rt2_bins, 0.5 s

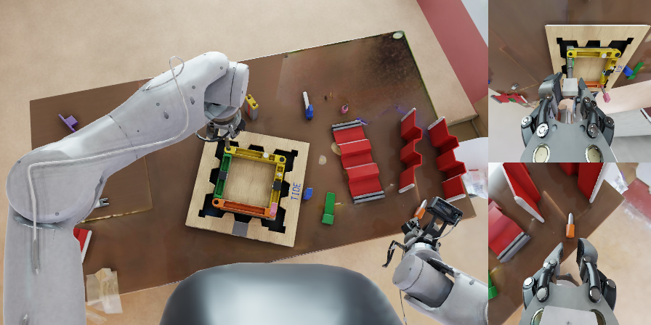R 319 -444 51, 60 -36 -71, -52 -85 -1, 25. L 503 73 189, 0 0 -100, -15 -99 0, 28. Camera 190 16 1005, 28 1 -96, 4 -100 0

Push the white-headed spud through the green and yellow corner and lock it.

0 128 128 128 128 128 128 200 128 128 122 128 128 128 255
